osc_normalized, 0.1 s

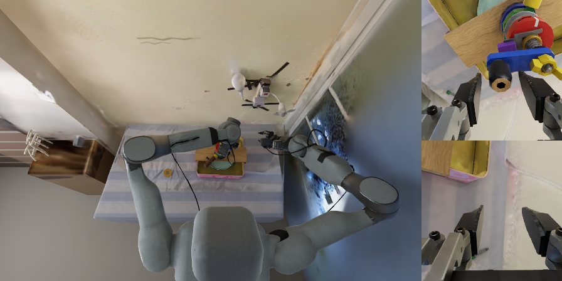R 578 -245 211, 56 39 -73, 78 5 63, 43. L 495 -67 271, 26 -12 -96, 44 90 1, 38. Camera 36 25 1293, 43 1 -90, 0 -100 -1

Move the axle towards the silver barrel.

[0.025, -0.055, -0.060, -0.127, -0.064, 0.130, 0.13, -0.005, 0.001, 0.014, 0.000, 0.000, 0.000, 0.24]
